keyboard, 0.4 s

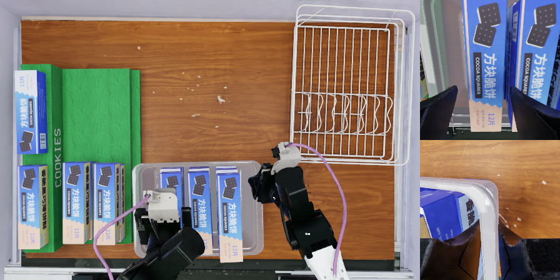R 121 865 -118, -37 82 44, 91 40 2, 17. L -97 782 -202, -1 88 48, 100 0 2, 67. Camera 971, 0 100 -2, 100 0 0

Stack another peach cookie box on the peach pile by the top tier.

R> x16 L> a1 f7 s1
